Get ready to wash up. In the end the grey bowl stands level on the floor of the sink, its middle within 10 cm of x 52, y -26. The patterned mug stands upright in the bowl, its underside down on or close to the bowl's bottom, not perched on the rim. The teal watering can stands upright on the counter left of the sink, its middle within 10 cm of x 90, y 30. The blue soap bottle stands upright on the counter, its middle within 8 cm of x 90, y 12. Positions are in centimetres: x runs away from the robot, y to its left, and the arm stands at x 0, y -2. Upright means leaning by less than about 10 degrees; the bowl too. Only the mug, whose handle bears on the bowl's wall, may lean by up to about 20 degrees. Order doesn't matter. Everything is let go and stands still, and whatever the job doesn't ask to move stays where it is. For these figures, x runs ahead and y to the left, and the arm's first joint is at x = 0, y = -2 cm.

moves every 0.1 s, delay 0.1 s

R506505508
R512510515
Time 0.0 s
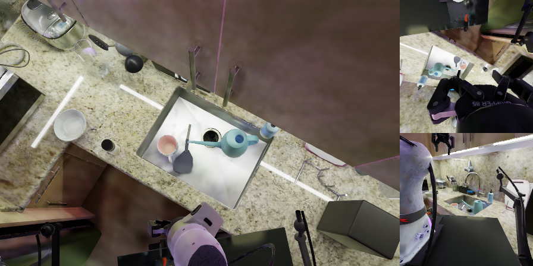C577 R485726238475595518403475497087e496677108

R526521532501503499500
R539532547503504497500
R550543558504508494500
R557550563505511492500
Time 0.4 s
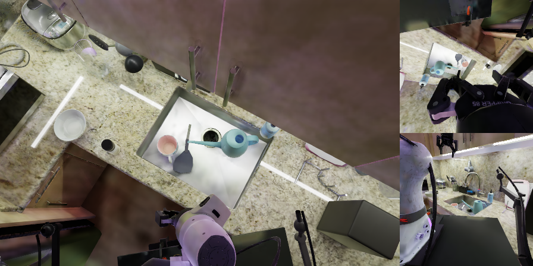C577 R490731247475594522403475500087e496673113

R560554563506513490500
R561555562506514489500
R562556560507515489500
R562557559507515489500
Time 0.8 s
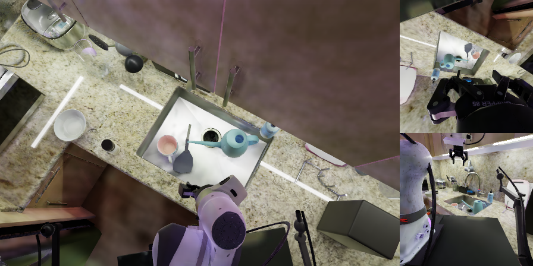C577 R506746265486594532402482512087e494665128

R563558558507516490500
R563560557506517490500
R563561556507518490500
R563561558507518490500
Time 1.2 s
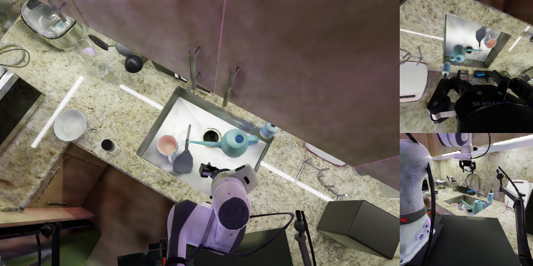C577 R523763281501591541404489526087e493660150

R564561559507518490500
R565562560507518490500
R565564560508519490500
R565566560508518489500
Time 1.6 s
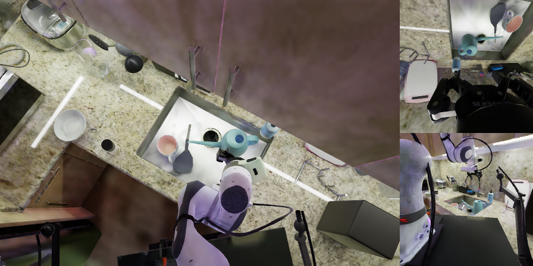C577 R540780294516587547410494542087e493663178

R565569559508517489500
R565571558508517489500
R563571556508515491500
R560569555507513493500
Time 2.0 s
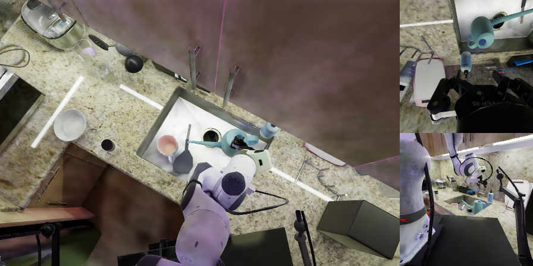C577 R557798307533581548418500557087e494676206

R549558549506508495500
R540546543505506497500
R527526532504503499500
R516511523504502499500
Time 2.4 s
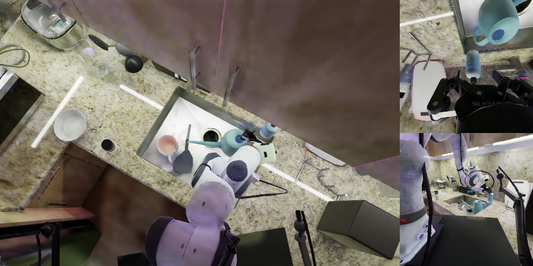C577 R569816317541578548423502563087e498694223

R509500516504501500500
R505496512503501500500
R503496509503501501500
R503497507
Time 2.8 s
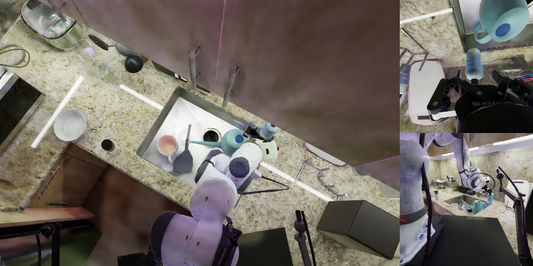C577 R572818321542577549423502564087e500699226

R503498505
R502499503
hold
hold
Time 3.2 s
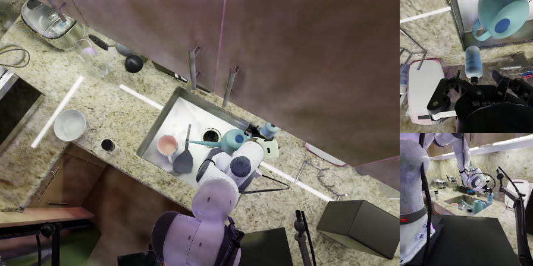C577 R572817322541576550424500565087e501699226

hold
hold
hold
hold
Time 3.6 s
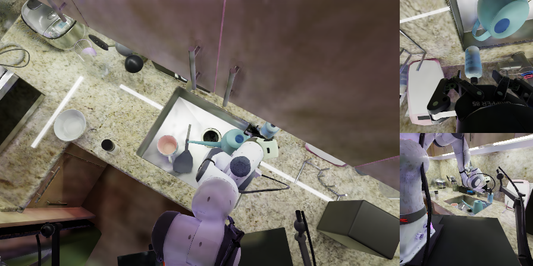C577 R572818322541576550424499565087e501700226

hold
R507504507
R513509514
R520520521
R524531526
R522535526
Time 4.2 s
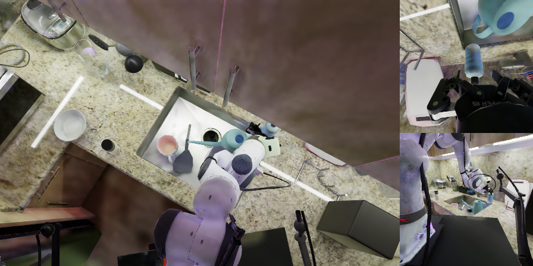C577 R575820325542576550424499565087e502703227

R520535525
R515529521
R511522518
R508514514
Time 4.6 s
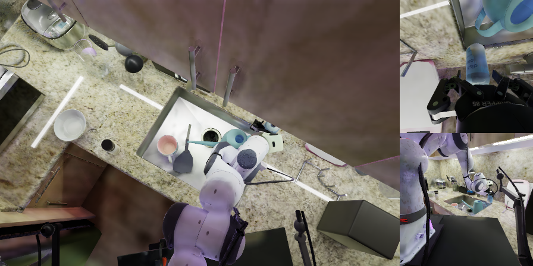C577 R580829331543575550424500565087e506713231

R505509511
R503505508499500501460
R501504505498500501460
R501503503498500501460
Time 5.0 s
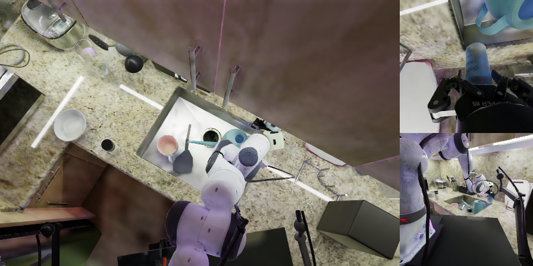C577 R582831333543575550424500565079e507718232

R501502502498500501460
R501501501498500501460
R501500501498500501460
R498489500499500501460
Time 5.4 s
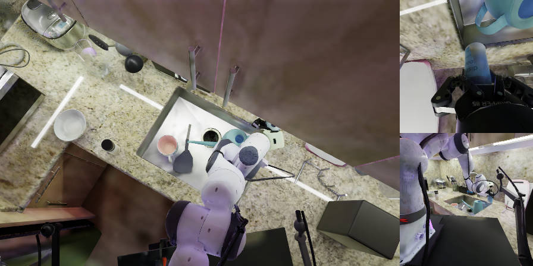C577 R582831334542576550424500564066e507718232

R496477498
R493465497
R491453497
R491455496
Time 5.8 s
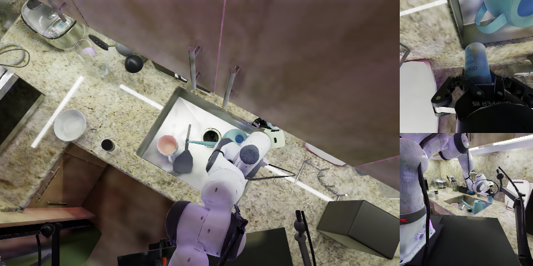C577 R582830335542576550424500564066e506717232

R491463493
R492474491
R494482489
R495485490
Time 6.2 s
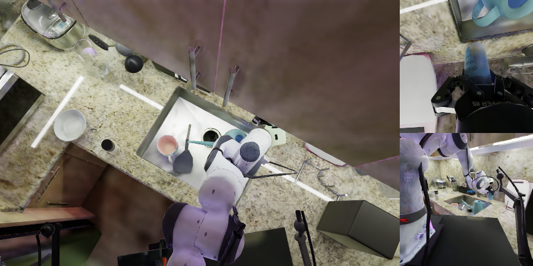C577 R581823336542576550423500564066e505712231

R495485491
R495485493
R495488494
R497493495
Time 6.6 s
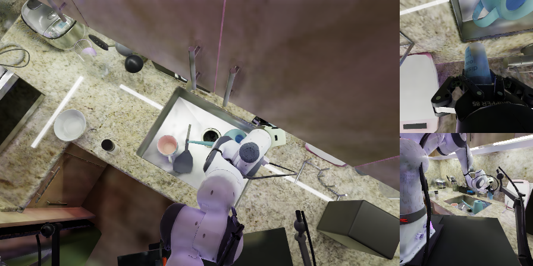C577 R580821334542576550424500564066e504710230

R499499496
R501502498
R502504500
R502503502
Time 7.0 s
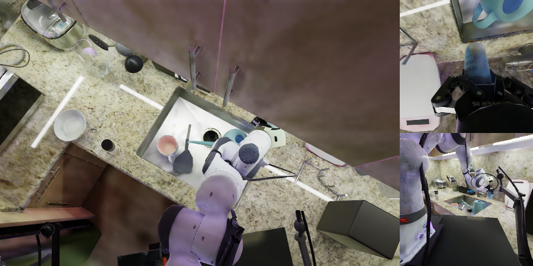C577 R579819332542576549424500565066e503707229

R502502504
R502501504
R502501504
R502501504
R502501504
R502501504
R489499504
R477497504
R451496505500497499490
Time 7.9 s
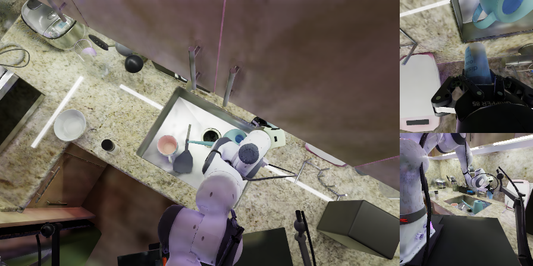C577 R579819333541576550423500564066e502707229

R428495504500494499490
R410494502500490500490
R402491499500487500490
R402488497500485500490
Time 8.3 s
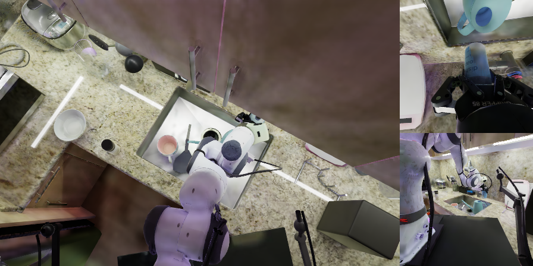C577 R559819338538576553418501558066e493706230

R404486496500483500490
R405486497499481500490
R406487498499480499490
R407487501499479499490
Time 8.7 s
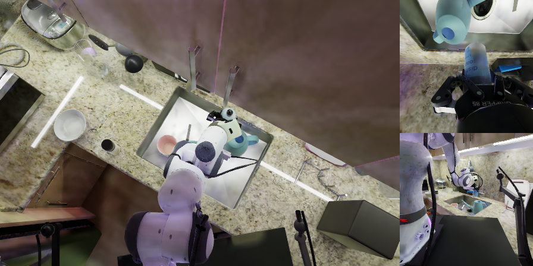C577 R530818342528576559410499544066e484701229

R407488503500479499490
R407489506500479498490
R409490508500479498490
R409490511500479498490
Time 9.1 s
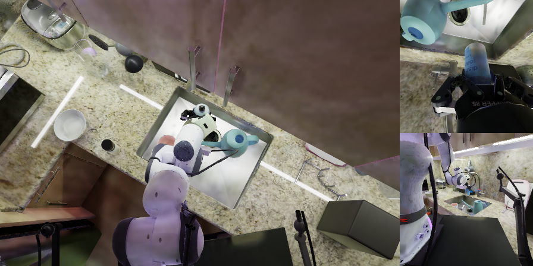C577 R501817346515577563403499525066e478699227

R409491515500478498490
R410492521500478498490
R411494525500479498490
R412498530500479498490
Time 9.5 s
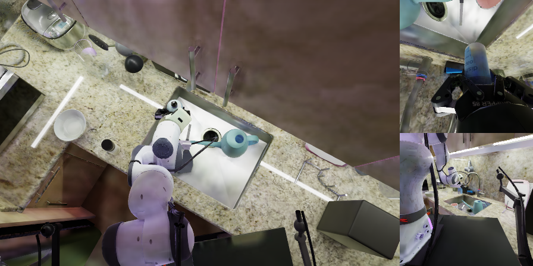C577 R473815350502577564400499505066e472699226

R411502533501479498490
R411507538501479498490
R412510541502479498490
R414515545502481499490
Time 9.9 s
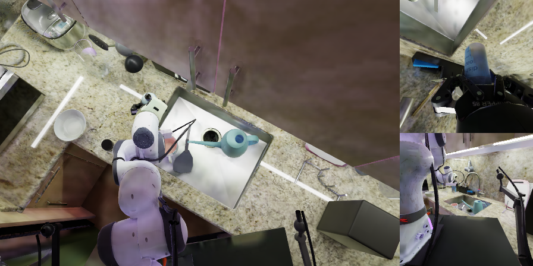C577 R446814357489577563401499485066e468705228

R415518549502483499490
R429525546502488499490
R442530542503492499490
R462535531503495500490
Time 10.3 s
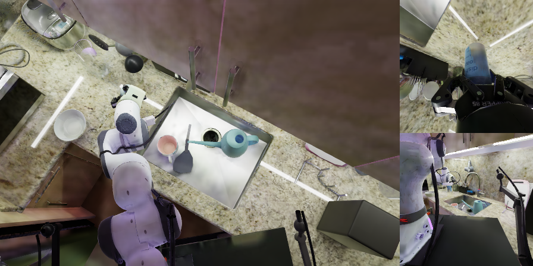C577 R423818367481578560404499471066e464718233

R478539523503496500490
R489534516503498499490
R494528512503498499490
R495516510503498499490
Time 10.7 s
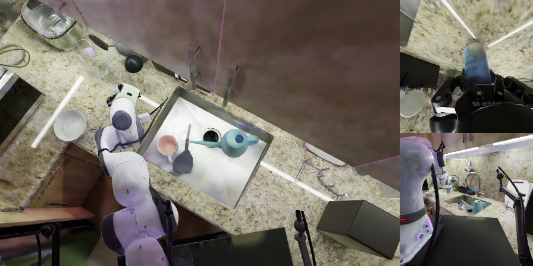C577 R417828371479577560405499468066e461733235

R494506508502498500490
R494500506
R495500504
R495501503
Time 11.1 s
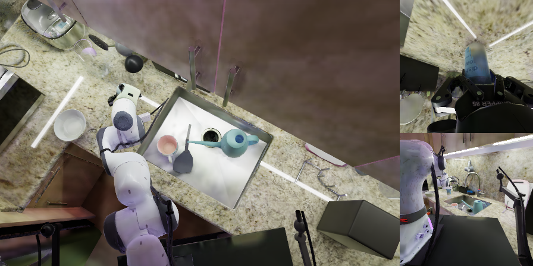C577 R417831373479577561405499468066e460738235

R495502502
R496502501
R496502500
R497501500
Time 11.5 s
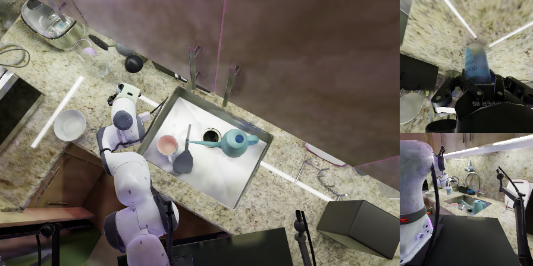C577 R416831374479577561406500467066e460739235

hold
hold
hold
hold
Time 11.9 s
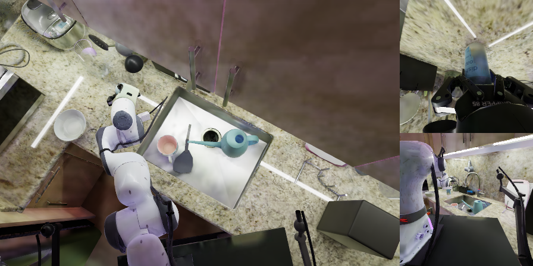C577 R416831374478576561406500466066e460740235

hold
R501500499500500500522
R501499499500500500522
R501499499500500500522
R501500498500500500514
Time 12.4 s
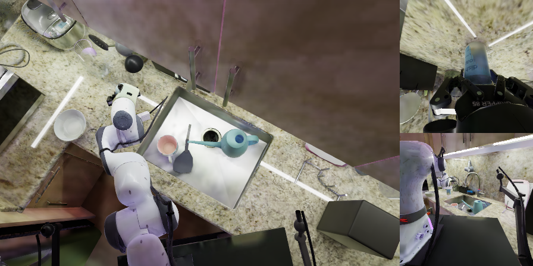C577 R416830374478576561406500467078e460740235

R502501493499500500505
R503499490
R506491482
R509482475
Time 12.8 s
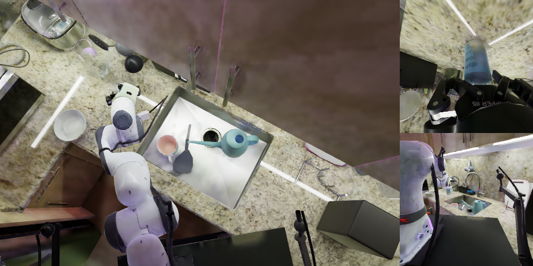C577 R415829375478575562406500467088e460739235

R511473467
R513467460497500499500
R514462452496499498500
R515460445496498497500
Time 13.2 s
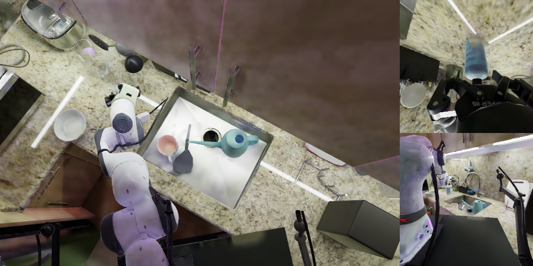C577 R417822371478574564406500467088e461728234

R503466436496489491500
R492473428496480486500
R475484423496467478460
R464492421496458472460
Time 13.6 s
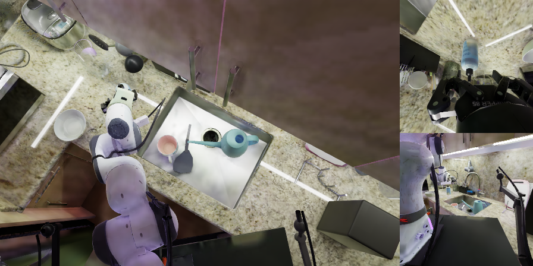C577 R415811360476576560411507456086e462711230

R457500422496453468460
R454505426497451466470
R451509430498450465479
R448512433498449465489
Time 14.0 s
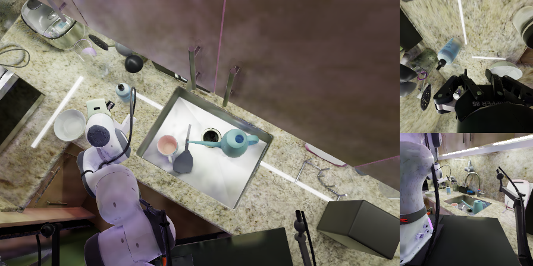C577 R399810341474584547446528421050e461701224

R443517437498449465500
R441520441499449465500
R441528453500454468500
R441536463501458471500
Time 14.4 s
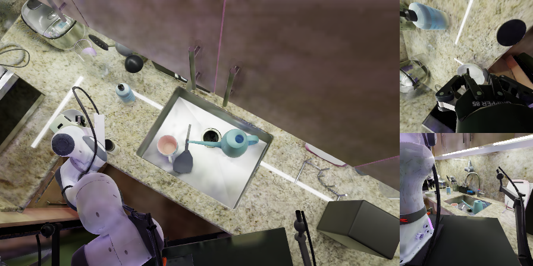C577 R379814321482593534505535406043e454700221

R456544482501470479500
R471549499502481486500
R489539510502491492500
R500527515502497495500
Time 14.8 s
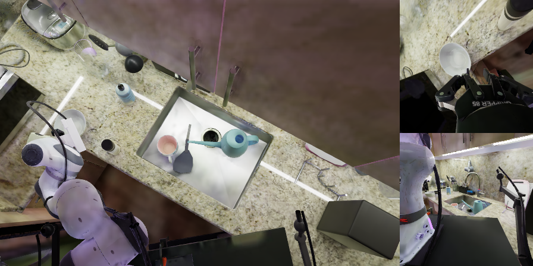C577 R364823311490595529540530413043e445706220

R505515514502499497500
R505507511503500497500
R505504508502500497500
R505504506502500497500
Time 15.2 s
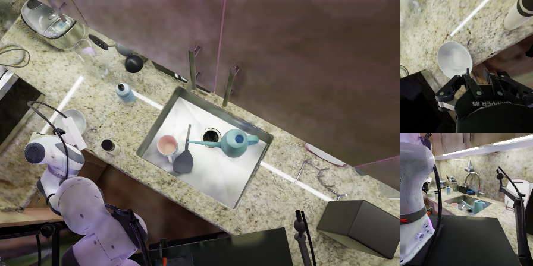C577 R364827313491595529542530415043e444711221

R504505504
R502505503
R501504501
R500502500
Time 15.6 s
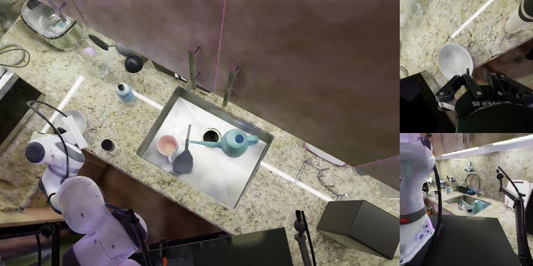C577 R365828314493595530544530415043e444712222

hold
R499499499
R499498499
hold
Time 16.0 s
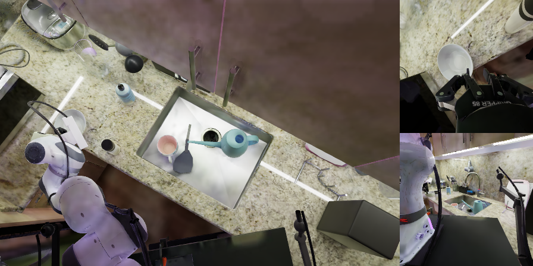C577 R365828315493595530543530415043e443712222

hold
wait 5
R500507507
R500515514
R499523518
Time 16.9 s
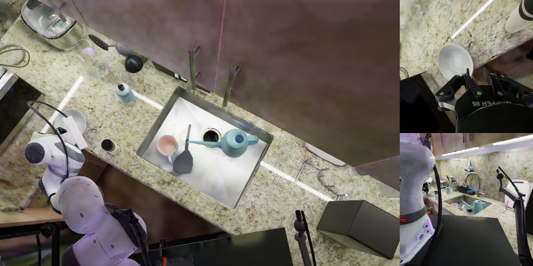C577 R365828315493595531543530415043e443713222

R496531519
R495531516
R494528513
R494520511
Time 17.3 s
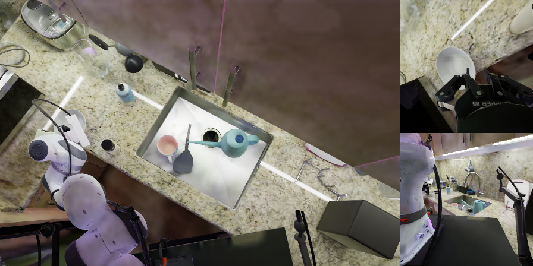C577 R366835318494595531541530414043e442719224

R494514509
R495508507500498501460
R495506505500498501460
R496505504500498501460
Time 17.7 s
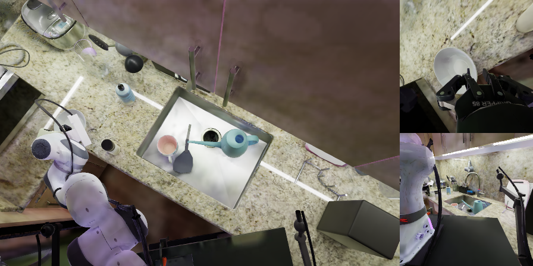C577 R365838320494595531541531414035e441724224

R497504503500498501470
R497503503500498501480
R497502503500498501490
R500492501499498501495
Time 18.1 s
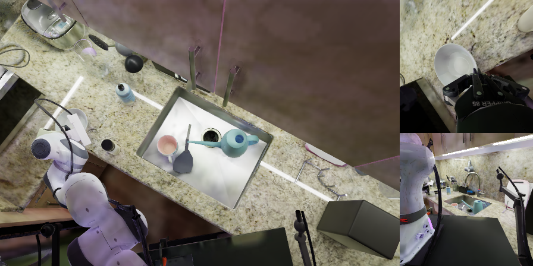C577 R365838321494595531541531414005e441724224

R501480501499498501495
R503467500499499501495
R505455499
R506459497
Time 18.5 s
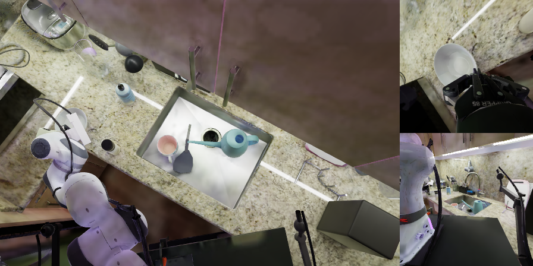C577 R364836322494595532542531415005e442723224

R506468494
R506480490
R505488489497499501495
R505492489497499501495
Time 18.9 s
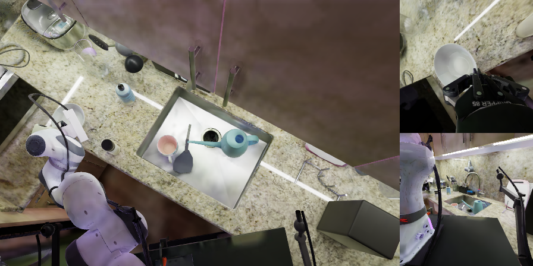C577 R365829323494594533542532415005e442719224

R504491490497499501495
R504490492
R504493493
R503497494
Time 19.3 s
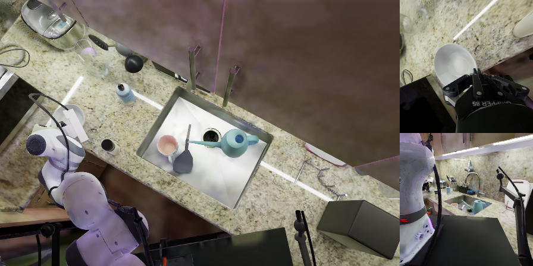C577 R365827322493595531542531415005e443717224

R502502495
R500504498
R499504500
R498502502
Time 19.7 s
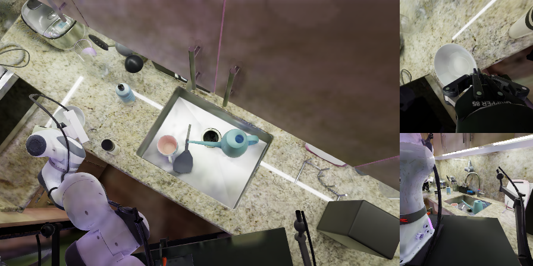C577 R366827320493595530543530415005e444715223

R498501503
R498501504
R498501504
R498501504
R498501504
R498501504
R503490505
R509479506501501501495
R530465508501506500495
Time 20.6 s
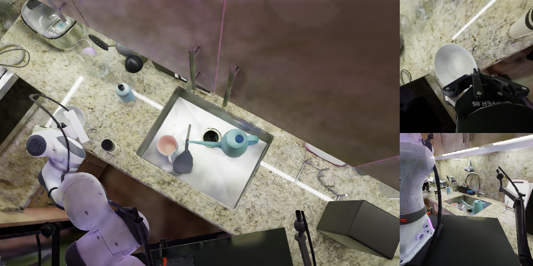C577 R366826320493595530542530415005e445714223

R550453508500510500495
R573450503499519499495
R590452496498527498495
R600461487498534497495
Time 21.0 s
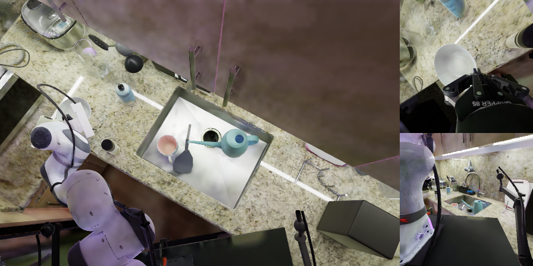C577 R377815327494594532533532411005e450707222

R603468479497538497495
R603477472497540498495
R603482468497541498495
R603489465498542498495
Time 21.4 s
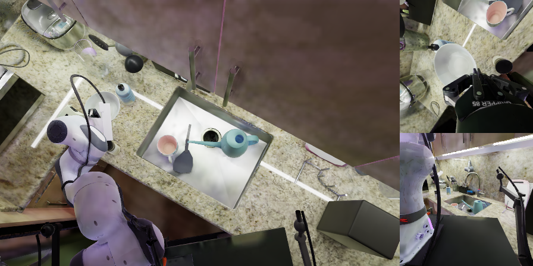C577 R405806328507595531500531405005e457693218

R602494463498542498495
R599500461498542499495
R597505460498542499495
R595511458498542499495
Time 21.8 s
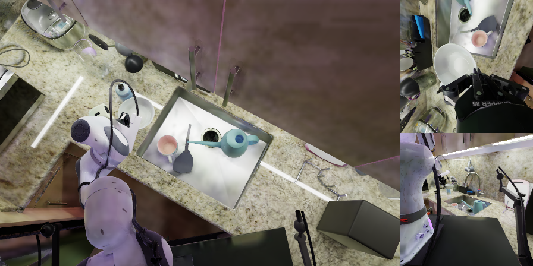C577 R435806323519595524463530412005e462685213

R593515457499543499495
R589522455499543499495
R586527455499543499495
R580534455499543499495
